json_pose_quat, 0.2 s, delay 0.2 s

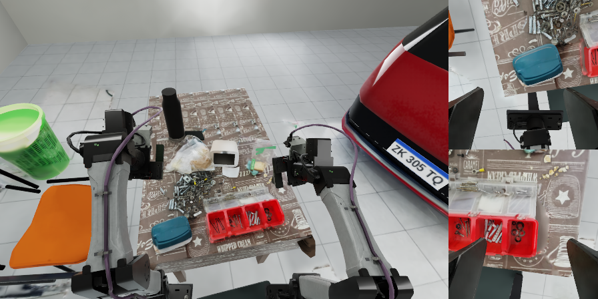R 332 -196 247, 66 23 -72, 28 -96 -5, 87. L 276 272 321, 50 1 -87, 1 -100 0, 87. Camera -92 46 867, 66 -3 -75, 0 -100 3
{"right": {"position": [0.332, -0.196, 0.247], "rotation": [0.076, -0.919, -0.122, -0.367], "gripper": 0.087}, "left": {"position": [0.276, 0.272, 0.321], "rotation": [0.004, -0.967, -0.005, -0.256], "gripper": 0.087}}

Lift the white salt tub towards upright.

{"right": {"position": [0.370, -0.146, 0.247], "rotation": [0.132, -0.847, -0.180, -0.482]}}
